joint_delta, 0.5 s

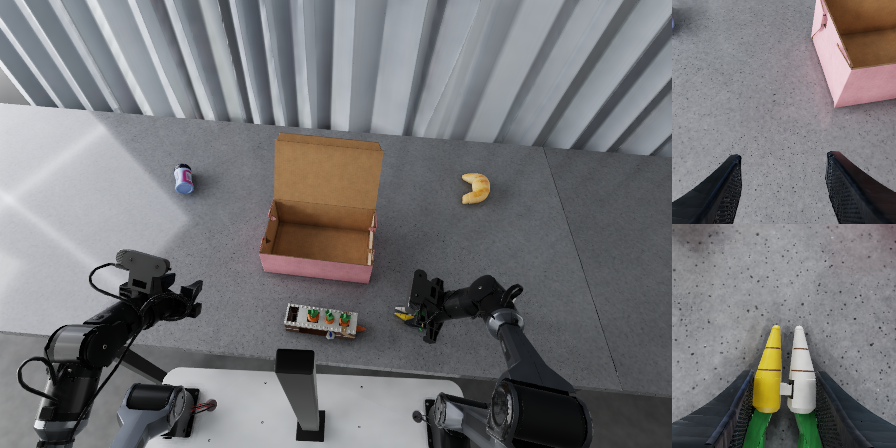R joints -9 77 -34 35 55 -108, 210 -221 12, 13 48 -87, 97 -23 1, 34. L joints -1 37 -42 -12 54 14, 190 251 179, 73 -17 -66, -23 -97 -1, 50. Camera -100 -31 834, 56 -1 -83, 3 -100 3

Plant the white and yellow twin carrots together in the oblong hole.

R499494491493512510489 L500500500500500500501
